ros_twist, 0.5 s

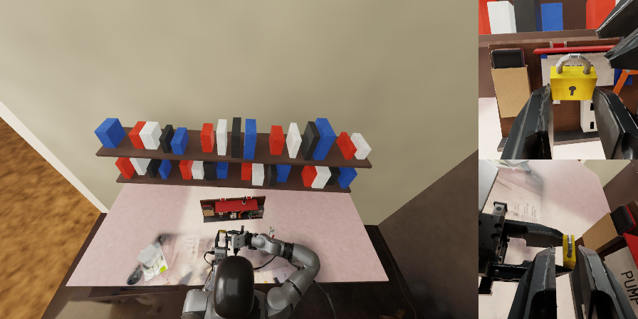R 262 58 174, 26 89 -37, 83 -1 56, 17. L 286 83 136, 95 1 33, 2 -100 -4, 30. Camera -69 12 1021, 70 1 -72, 4 -100 3

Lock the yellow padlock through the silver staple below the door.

right_twist: {linear: {x: 0.008, y: 0.025, z: -0.009}, angular: {x: -0.01, y: 0.00, z: 0.00}}
right_gripper: {position: 0.017}
left_twist: {linear: {x: 0.000, y: 0.001, z: 0.000}, angular: {x: 0.00, y: 0.00, z: 0.01}}
left_gripper: {position: 0.018}
